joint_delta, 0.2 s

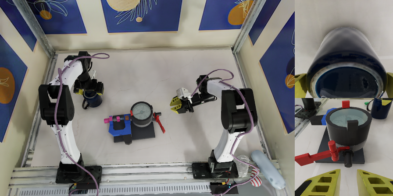R joints 4 105 62 -56 -69 -99, 275 -128 124, -13 93 -35, 99 13 -1, 17. L joints -3 118 96 -68 0 0, 393 283 80, -1 0 -100, -5 -100 0, 85. Camera -175 -7 977, 51 0 -86, -3 -100 -1

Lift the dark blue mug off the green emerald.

R500500500500500500499 L499502490514498495459
